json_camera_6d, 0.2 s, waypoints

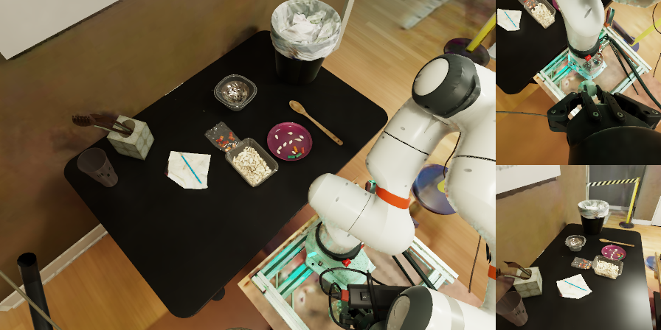R 268 342 766, 3 4 100, 100 5 -3, 27. Camera 1152, 0 -46 -89
{"arm": {"position": [0.268, 0.342, 0.766], "rotation": [0.051, -0.998, 0.033, 0.998, 0.050, -0.033], "gripper": 0.027}}

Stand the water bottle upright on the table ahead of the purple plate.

{"arm": {"position": [0.262, 0.332, 0.752], "rotation": [0.058, -0.998, 0.003, 0.998, 0.057, -0.025], "gripper": 0.012}}
